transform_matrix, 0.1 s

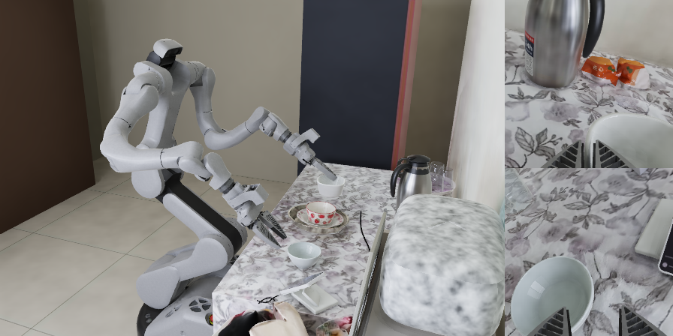R 467 -365 114, 65 19 -74, -4 -96 -28, 40. L 525 119 173, 82 -4 -57, 11 -97 22, 7. Base. Camera 914 -1663 865, -36 87 -34, 92 39 0
right matrix: 0.760 -0.039 0.649 0.467 -0.209 -0.960 0.188 -0.365 0.615 -0.279 -0.737 0.114; gripper: 0.040
left matrix: 0.556 0.112 0.823 0.525 0.248 -0.968 -0.036 0.119 0.793 0.225 -0.566 0.173; gripper: 0.007
base: 0.000 0.000 0.000

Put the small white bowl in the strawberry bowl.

right matrix: 0.760 -0.039 0.649 0.467 -0.209 -0.960 0.187 -0.365 0.616 -0.278 -0.737 0.114
left matrix: 0.579 0.028 0.815 0.521 0.203 -0.973 -0.111 0.069 0.790 0.230 -0.569 0.172; gripper: 0.000
